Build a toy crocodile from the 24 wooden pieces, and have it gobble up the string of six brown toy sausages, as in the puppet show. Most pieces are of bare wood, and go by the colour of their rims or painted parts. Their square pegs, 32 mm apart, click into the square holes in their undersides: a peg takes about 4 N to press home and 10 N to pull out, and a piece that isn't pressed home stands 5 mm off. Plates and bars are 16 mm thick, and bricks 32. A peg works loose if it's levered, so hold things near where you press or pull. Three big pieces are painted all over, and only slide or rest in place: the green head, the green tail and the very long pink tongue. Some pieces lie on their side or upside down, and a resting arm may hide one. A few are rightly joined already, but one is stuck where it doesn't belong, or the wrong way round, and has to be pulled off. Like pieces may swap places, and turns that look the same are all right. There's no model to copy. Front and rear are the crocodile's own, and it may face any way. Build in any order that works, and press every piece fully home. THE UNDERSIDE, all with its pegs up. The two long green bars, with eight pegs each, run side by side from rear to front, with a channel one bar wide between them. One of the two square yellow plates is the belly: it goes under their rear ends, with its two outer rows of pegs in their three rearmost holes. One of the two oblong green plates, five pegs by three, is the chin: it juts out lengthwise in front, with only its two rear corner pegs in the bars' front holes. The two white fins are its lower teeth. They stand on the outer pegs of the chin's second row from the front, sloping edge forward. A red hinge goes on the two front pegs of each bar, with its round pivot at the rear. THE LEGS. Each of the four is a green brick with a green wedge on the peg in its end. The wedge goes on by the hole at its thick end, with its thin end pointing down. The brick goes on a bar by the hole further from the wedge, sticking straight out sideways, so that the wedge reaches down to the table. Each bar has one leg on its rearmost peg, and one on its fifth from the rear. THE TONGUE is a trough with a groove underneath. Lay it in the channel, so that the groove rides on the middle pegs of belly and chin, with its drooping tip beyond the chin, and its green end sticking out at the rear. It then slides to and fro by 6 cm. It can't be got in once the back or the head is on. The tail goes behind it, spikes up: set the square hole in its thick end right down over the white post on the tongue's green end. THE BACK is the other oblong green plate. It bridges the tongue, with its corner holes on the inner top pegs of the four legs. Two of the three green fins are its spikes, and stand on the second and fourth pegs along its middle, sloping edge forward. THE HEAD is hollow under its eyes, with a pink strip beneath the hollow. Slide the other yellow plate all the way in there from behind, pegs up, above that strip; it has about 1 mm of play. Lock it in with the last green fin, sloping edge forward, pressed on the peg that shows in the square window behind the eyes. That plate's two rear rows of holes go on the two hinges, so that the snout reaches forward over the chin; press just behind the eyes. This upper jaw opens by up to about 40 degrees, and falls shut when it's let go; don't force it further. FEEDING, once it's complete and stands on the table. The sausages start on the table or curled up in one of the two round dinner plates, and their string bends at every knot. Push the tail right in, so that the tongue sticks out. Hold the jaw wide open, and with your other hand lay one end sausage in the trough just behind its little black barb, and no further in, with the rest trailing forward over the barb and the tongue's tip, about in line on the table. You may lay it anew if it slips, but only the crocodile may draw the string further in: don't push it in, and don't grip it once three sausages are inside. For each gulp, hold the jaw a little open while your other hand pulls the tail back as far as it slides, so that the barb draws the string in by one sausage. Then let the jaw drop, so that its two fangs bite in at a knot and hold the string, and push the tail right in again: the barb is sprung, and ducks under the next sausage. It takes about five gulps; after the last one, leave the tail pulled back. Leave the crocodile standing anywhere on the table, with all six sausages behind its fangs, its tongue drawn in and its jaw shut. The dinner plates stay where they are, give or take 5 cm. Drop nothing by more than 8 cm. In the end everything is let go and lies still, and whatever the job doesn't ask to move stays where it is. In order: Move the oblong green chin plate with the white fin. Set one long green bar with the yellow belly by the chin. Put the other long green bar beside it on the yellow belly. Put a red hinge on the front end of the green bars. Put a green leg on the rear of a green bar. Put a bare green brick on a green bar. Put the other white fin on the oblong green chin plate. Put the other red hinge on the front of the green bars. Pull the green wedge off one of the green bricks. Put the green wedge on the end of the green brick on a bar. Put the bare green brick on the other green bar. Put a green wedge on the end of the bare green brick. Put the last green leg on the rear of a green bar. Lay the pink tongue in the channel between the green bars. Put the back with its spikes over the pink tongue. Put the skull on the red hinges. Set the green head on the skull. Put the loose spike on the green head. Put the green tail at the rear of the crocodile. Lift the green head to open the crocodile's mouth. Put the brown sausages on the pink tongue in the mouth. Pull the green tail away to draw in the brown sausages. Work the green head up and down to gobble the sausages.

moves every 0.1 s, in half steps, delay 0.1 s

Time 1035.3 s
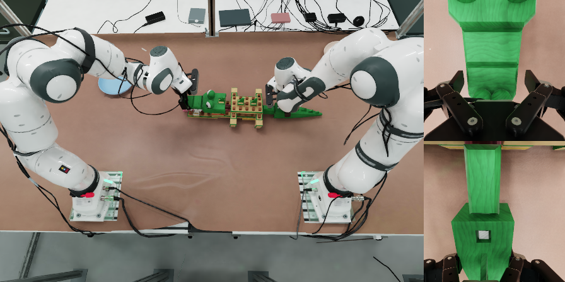C565 R593766415526597498507500600060e608611348 L469754423525597500494501400088e388617357

R511512507 L484428500
R509512507500498500529 L479404497
R509512507500498500529 L477386493
R509512507500498500529 L477380491
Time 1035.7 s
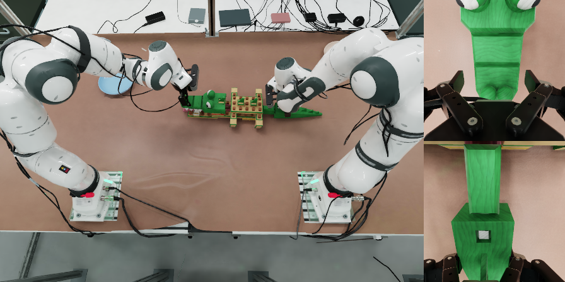C565 R593766415526596497507501600067e608611348 L469745425525597500494501400088e386615354

R505510509500498500522 L476380489
R498506512502498502509 L476384487
R493506511 L478390487
R490492512 L480422489
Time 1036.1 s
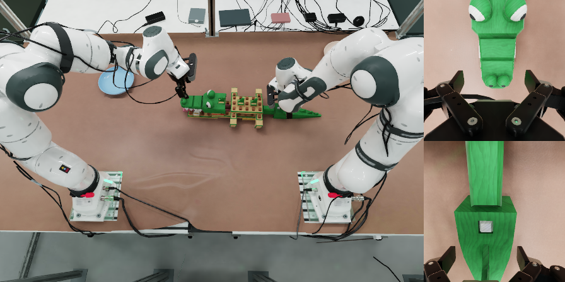C565 R595766415527596497507501600088e608611348 L468729425526597500493502400088e382610346

R485478510 L482452488
R479450511 L482478490
R477424509 L484490490
R475404510 L484494490
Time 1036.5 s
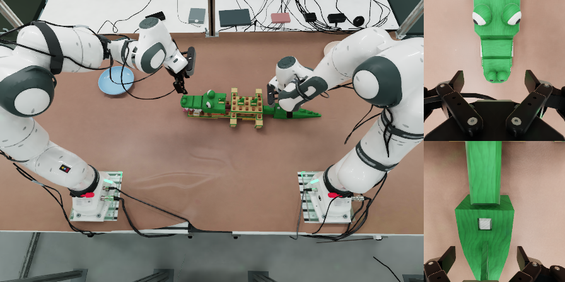C565 R595762415527596497508501600088e611609346 L468724425526597500493502400088e380608343

R475392506 L484494490
R474396504501494504500 L487492492
R476420501501494504500 L489490493
R478434501500494502500 L493490495
